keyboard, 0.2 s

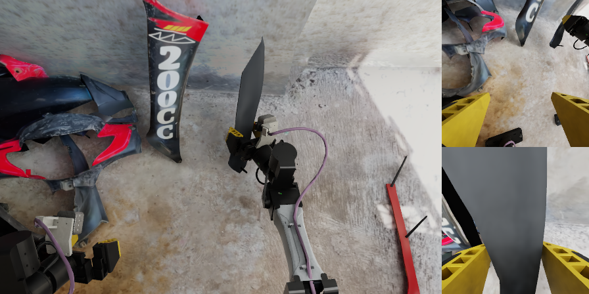R 100 856 268, -49 32 82, 85 38 36, 67. L -236 723 -27, 32 83 47, 94 -32 -8, 94. Camera 1026, 5 97 24, 100 -5 0

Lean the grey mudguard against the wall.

R> a11 f4 w8 i1 q1 l1 x41 L> a11 r2 s8 q1 j3
